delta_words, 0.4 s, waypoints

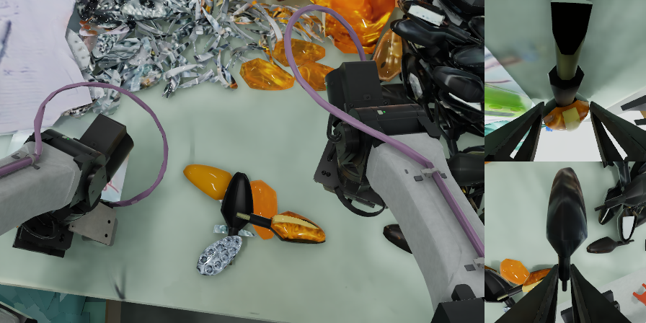R 229 737 250, 24 96 12, 90 -17 -41, 15. L -224 817 210, -46 89 4, -11 -1 -99, 64. Camera 839, 8 93 35, 100 -9 0

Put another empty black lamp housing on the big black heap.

R right 27 up 9 away 24 tipaway 7 cw 23 tipright 2 close 15 L right 2 up 6 away 1 tipaway 0 open 1
